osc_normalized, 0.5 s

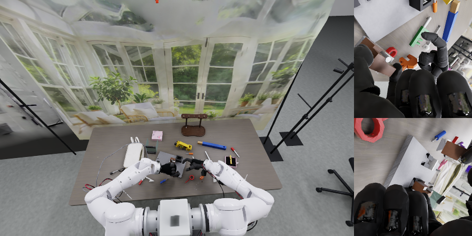R 381 -96 98, -37 88 -30, -85 -18 50, 73, tips -46 -106 209, -32 -197 207, -10 -118 108, 4 -116 107, 15 -113 96. L 354 1 114, 16 -22 -96, -4 -98 22, 37, tips -22 133 200, -8 169 189, -8 128 111, 4 125 96, 20 119 86. Camera -103 -8 1268, 65 -3 -76, -5 -100 -1

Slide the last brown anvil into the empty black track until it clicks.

[0.000, 0.000, 0.000, 0.000, 0.000, 0.000, -0.54, 0.000, 0.000, 0.000, 0.000, 0.000, 0.000, 0.000, 0.000, 0.000, 0.000, 0.000, 0.000, 0.000, 0.000, 0.000, 0.109, -0.094, -0.125, 0.253, -0.169, -0.401, 1.00, 0.000, 0.000, 0.000, 0.000, 0.000, 0.000, 0.000, 0.000, 0.000, 0.000, 0.000, 0.000, 0.000, 0.000, 0.000]
